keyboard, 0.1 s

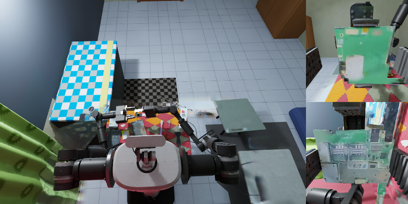R -119 1240 618, -98 17 -4, 17 99 1, 70. L -150 1238 623, 98 -19 5, 5 1 -100, 75. Camera 1426, 0 86 50, 100 0 0

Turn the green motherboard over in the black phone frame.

R> x41 L> d1 x1
